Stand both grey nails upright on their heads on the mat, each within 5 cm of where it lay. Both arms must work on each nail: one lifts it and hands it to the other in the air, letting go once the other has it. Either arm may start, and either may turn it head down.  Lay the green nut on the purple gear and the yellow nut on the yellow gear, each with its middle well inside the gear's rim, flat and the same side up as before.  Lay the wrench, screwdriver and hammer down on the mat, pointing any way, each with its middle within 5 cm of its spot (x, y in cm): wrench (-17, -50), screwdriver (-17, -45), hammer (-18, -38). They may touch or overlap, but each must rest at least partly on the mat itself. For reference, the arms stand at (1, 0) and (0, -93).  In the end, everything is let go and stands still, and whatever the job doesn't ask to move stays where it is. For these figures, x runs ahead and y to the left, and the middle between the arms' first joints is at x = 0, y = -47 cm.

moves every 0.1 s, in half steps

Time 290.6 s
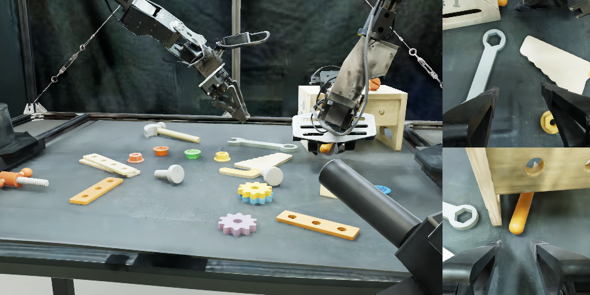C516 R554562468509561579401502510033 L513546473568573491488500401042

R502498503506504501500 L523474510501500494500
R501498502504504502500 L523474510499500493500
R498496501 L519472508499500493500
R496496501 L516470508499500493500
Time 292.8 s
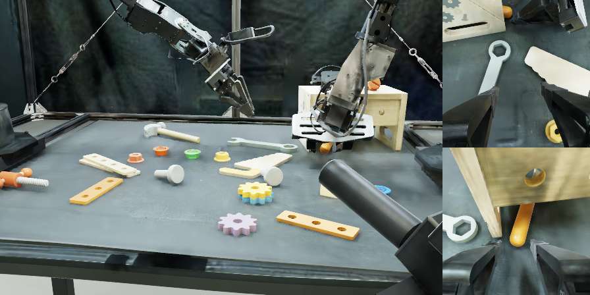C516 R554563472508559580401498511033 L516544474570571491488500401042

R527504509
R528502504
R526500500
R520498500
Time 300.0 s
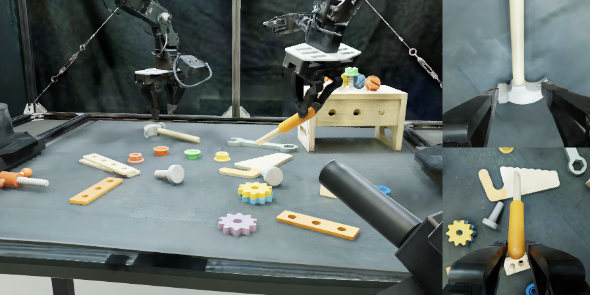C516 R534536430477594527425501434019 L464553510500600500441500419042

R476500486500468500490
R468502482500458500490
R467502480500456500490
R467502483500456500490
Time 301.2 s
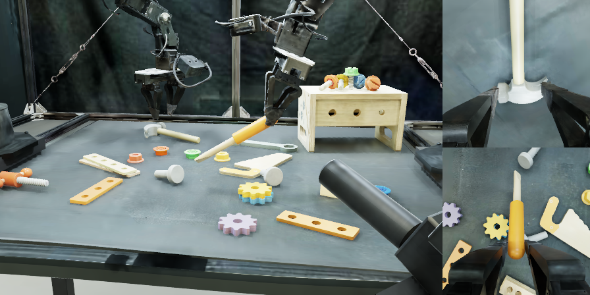C516 R517537421462592503493501400019 L464553510500600500441500419042

R457510480496460511490
R455512481497460512490
R456512479495462514490
R457512480494462512490
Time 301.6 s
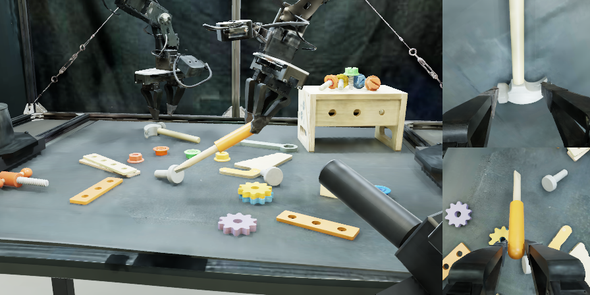C516 R509539417456589490525501403019 L464554510500600500441500419042

R456510479493462513490
R457514480491464515490
R458518482488466517490
R458520482485468517490
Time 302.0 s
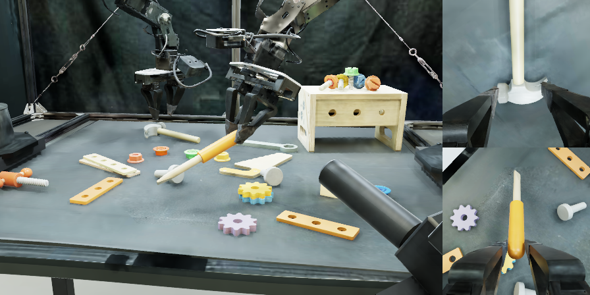C516 R503543414453585475549501413019 L464554510500600499441500419042

R458522482482468516490
R460522481481468518490
R460524481478470517490
R460524481478470517490
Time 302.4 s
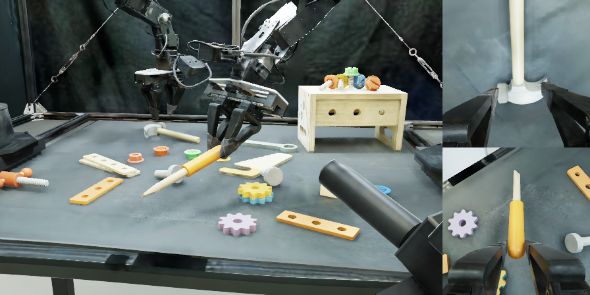C516 R496548411453577457568501427019 L464554510500600499441500419042

R461526479478468517490
R461532479475470517490
R464538480475474517490
R476524488481484512490
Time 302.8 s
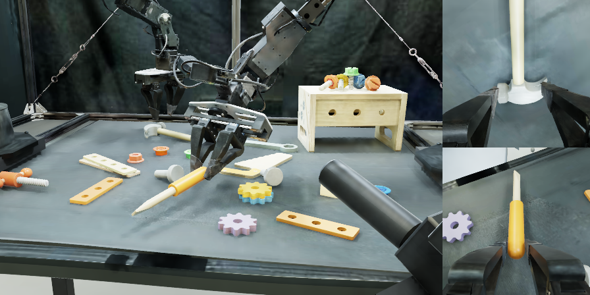C516 R490556408456567440581500441019 L464554510500600499441500419042

R484518492486492505490 L500516497
R488516494489496506490 L502528499
R491516495491496505490 L500536500
R492514496492496503490 L500532500
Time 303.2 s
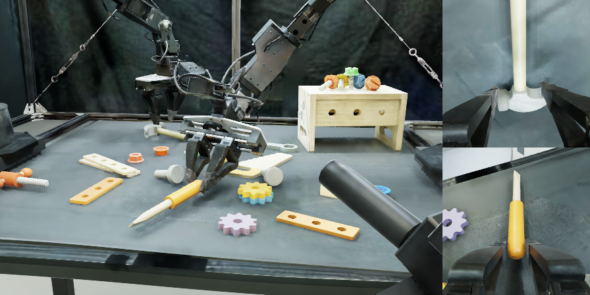C516 R488560407458563435583499445019 L464558510500600500441500419042

R492508496494498505490 L499526498
R495506496494498505490 L499522498
R496502498495500504490 L499518498
R496502498494500502490 L498518497
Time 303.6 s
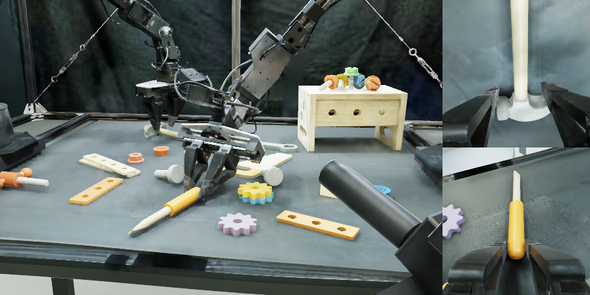C516 R488563407458562434584499446019 L464561510500600500441500419042

R494500499 L499516498
R496502498495498504490 L499516498
R497502500 L500514500
L499510498
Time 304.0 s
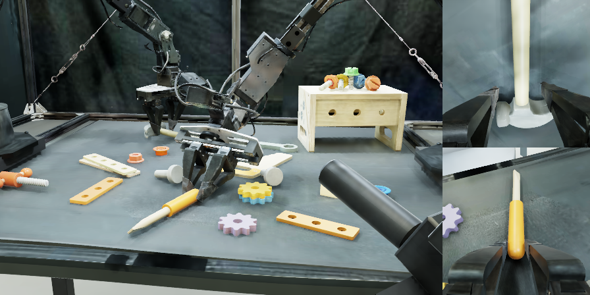C516 R487563407458560432585500447019 L464563510500600500441500419042

L496506498
L496502498
hold
hold
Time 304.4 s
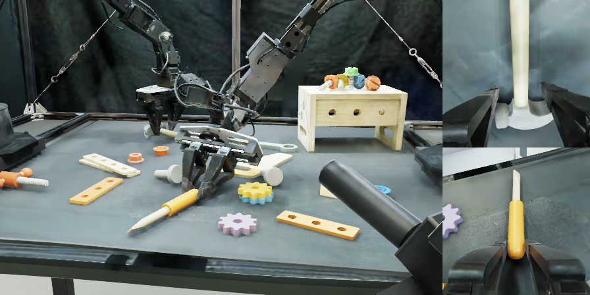C516 R487563407458560432585500447019 L464564510500600499441500419042

hold
hold
hold
hold
hold
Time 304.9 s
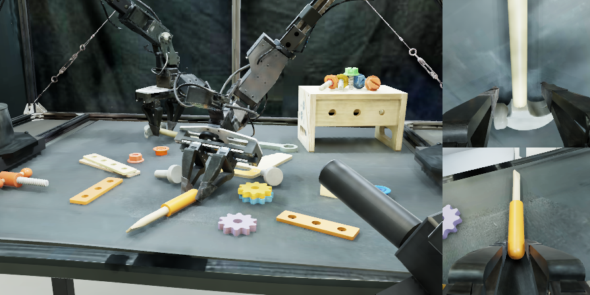C516 R487563407458560432585500447019 L464564510500600499441499419042

R502500499500500500514 L502500499500500500460
R502500499500500500510 L501500502502500499460
R502500499499500498507 L503500500500500500472
L500498500500500500486
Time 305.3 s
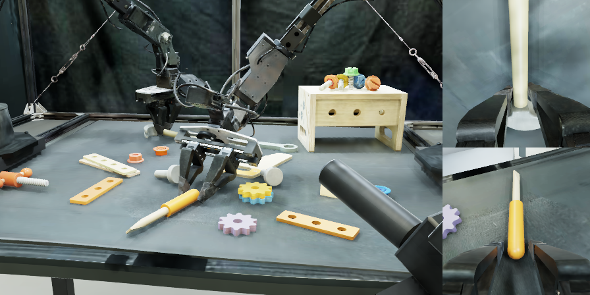C516 R487563407457560432585500447028 L464564510500600500441500419014

L500498500500500500486
L503498500500500500486
R509474511 L503498500
R516448523 L503498500
R510444523
R513450536504514495500
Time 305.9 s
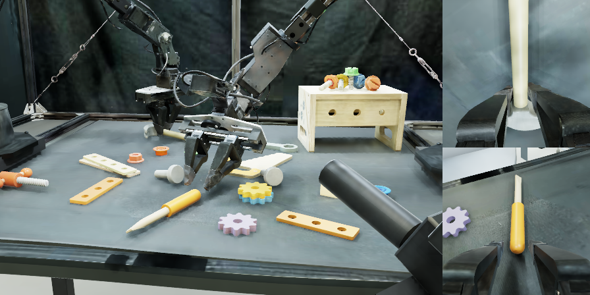C516 R489558409459560432584497447028 L463564510500600499441499419014

R521460540508526484500
R525460552510534480500 L503470500
R527466558510536480500 L501440502
R517476542509524488500 L502444503
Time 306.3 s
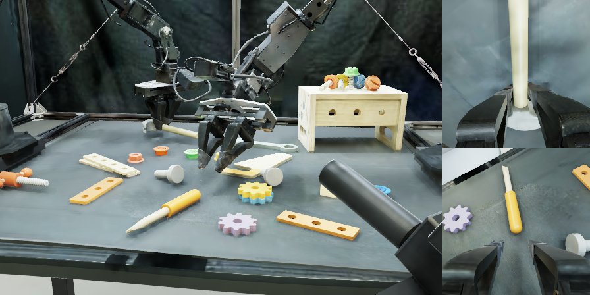C516 R494554416456568441573489433028 L463561510498600499441498419014

R512480539507518489500 L505462474502510496490
R513482540506520488500 L503480442502520496490
R517482548507522487500 L499486417502528499490
R509484538505516494500 L498494436500522500490
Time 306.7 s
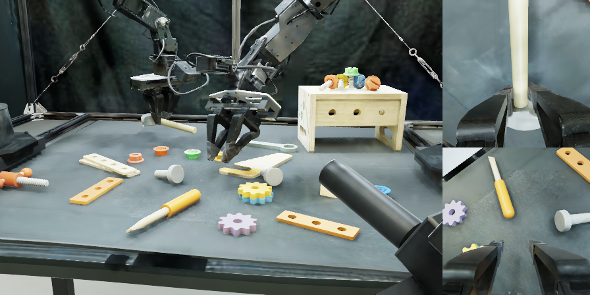C516 R497553422456574449564485424028 L464556503500600499434499425014

R509486538505516494500 L496494440500522500490
R512488541505520491500 L491494433500522500490
R515486552509522488500 L492492418500526500490
R509488541507516492500 L494494434500520500490
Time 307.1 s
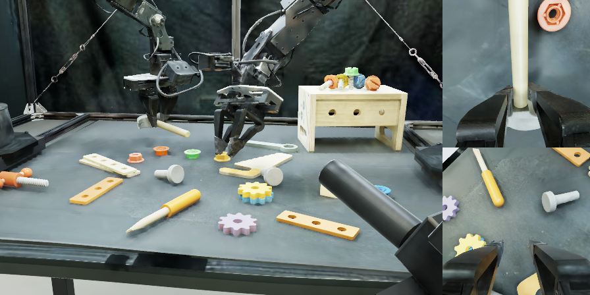C516 R500552428457578455554482418028 L463554491499600500425499434014

R510490543507516492500 L494496436500520500490
R511490547507520489500 L489496430500520500490
R514488555507522487500 L491494416500524500490
R509488544507516492500 L493496435500518500490
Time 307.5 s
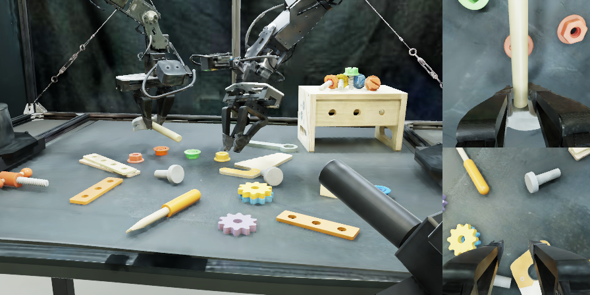C516 R503552436460584463541480411028 L463553478500600500416500446014

R507488548508516494500 L491496436500518500490
R506486554507520492500 L489496430500518500490
R507486561507522489500 L489496417500522500490
R501486550508516494500 L493498435500516500490
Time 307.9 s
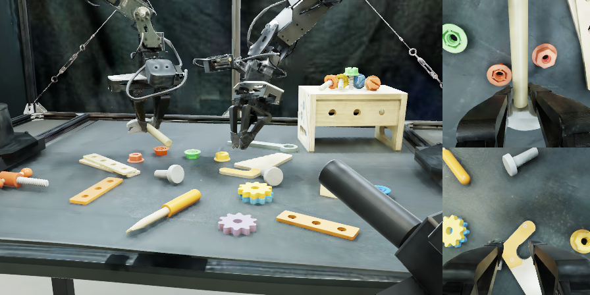C516 R507553443463588469529479407028 L463552466500600500410500456014

R498484550509516495500 L491500436500516500490
R502486554509518493500 L490500432501516502490
R502484564508522491500 L490500419500520503490
R498486552508516494500 L491500436500516503490
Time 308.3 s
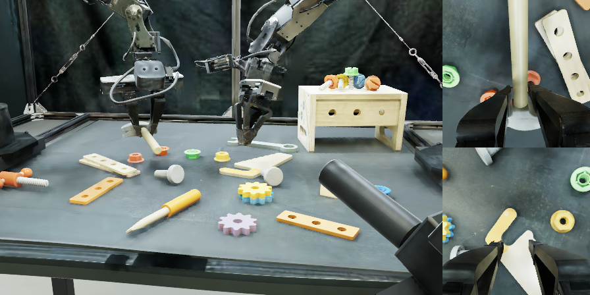C516 R509553450467591475518480404028 L462551454500600500406500466014

R499488554508516494500 L492500438500516500490
R500492558508518491500 L496498432500518500490
R503498566509522488500 L496500417500522500490
R500498553507516492500 L499498437500516500490
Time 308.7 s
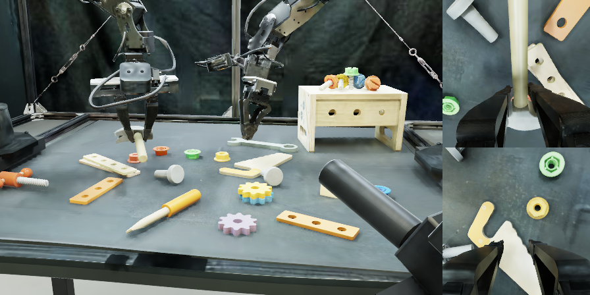C516 R511553458472594482506482402028 L461551442500600500403500477014

R499500551505516491500 L502502438500516500490
R497498555507520489500 L506506432500518500490
R502500564509522488500 L505508418500522500490
R499496551507516492500 L503506435500516500490
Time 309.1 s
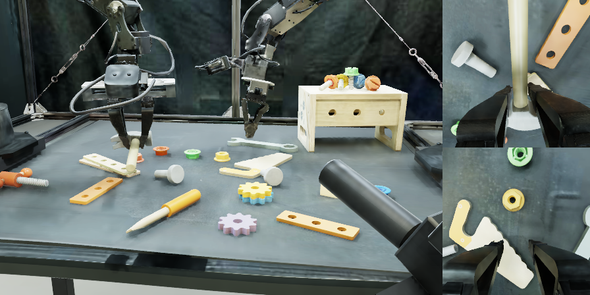C516 R513554465477596486494484401028 L462551432500600500401500487014

R499496554507516492500 L507510437500516503490
R496498556507518489500 L510512431500520503490
R497498565509522488500 L513514419500524500490
R496496551507516492500 L508510435500518500490
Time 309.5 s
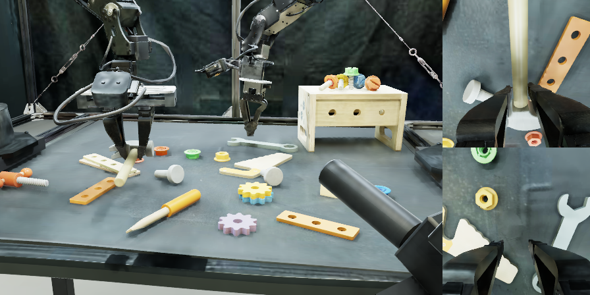C516 R514555474485598491481488402028 L463552419500600500400500500014

R496496551508516491500 L511514439500520500490
R495496552507518489500 L515518438500522500490
R494496555507518489500 L517520434500522500490
R495496552507516492500 L513518439500520500490
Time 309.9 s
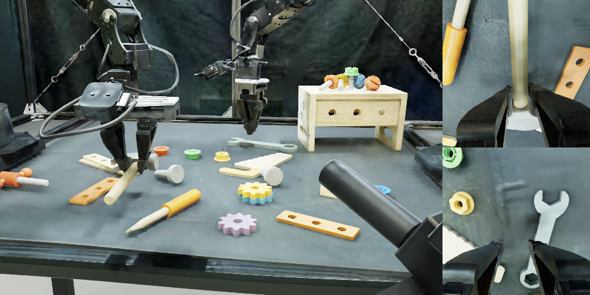C516 R515556480492599494472492404028 L466554410500600500401500510014

R494494538506510498500 L508512461500514500490
R493494533508510497500 L505518481500506500490
R491492535506512495500 L504526492
R490492536506512495500 L504530495
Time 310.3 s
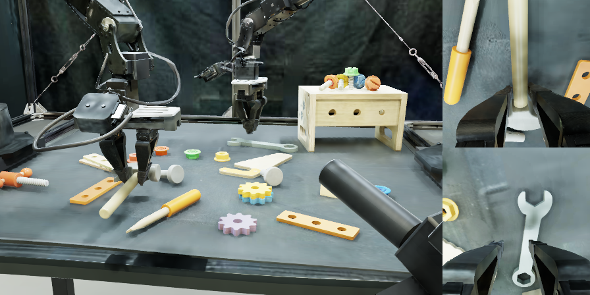C516 R515556485497600497464496407028 L467557405500600500401500516014

R491492535506510498500 L500528497
R492492532506508498500 L500524500
R492492529504506499500 L497522502
R490492526504506499500 L492524503
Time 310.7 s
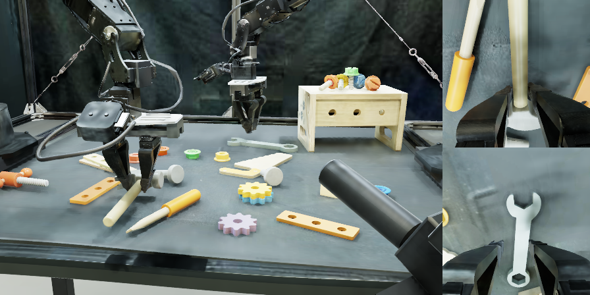C516 R516556488500600497461498408028 L468560405501600499401501516014

R491490525506506501500 L492524503
R491492525506506501500 L492522503
R493492523506506501500 L494520502
R493490521504504502500 L494516502
